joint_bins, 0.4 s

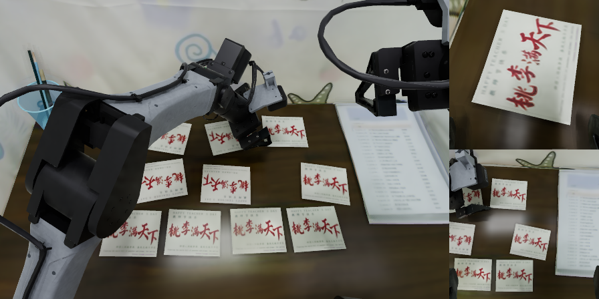R joints -13 76 99 -84 -5 -12, 271 -276 323, 49 -2 -87, 0 -100 2, 98. L joints -35 141 111 -29 29 37, 427 -172 36, 9 -66 -75, -99 -16 2, 98. Camera 62 -15 580, 48 -11 -87, -11 -99 6

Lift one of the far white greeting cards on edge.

128 128 128 128 128 128 255 129 145 152 113 137 146 255
